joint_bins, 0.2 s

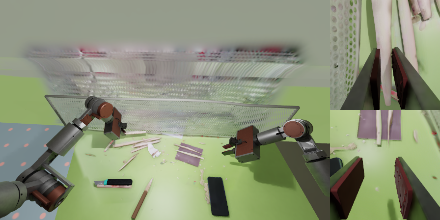R joints 125 -56 -111 -88 70 88 -49, 468 -291 130, 20 54 -82, 94 -35 0, 30. L joints -120 -88 123 -79 -22 87 52, 612 249 76, 19 -22 -96, -98 -10 -17, 10. Torso joints 84. Base. Camera 61 -1 814, 71 1 -71, 0 -100 -1

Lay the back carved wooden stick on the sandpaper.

128 128 128 128 128 128 128 92 127 128 128 126 128 130 127 0 128 128 128 128
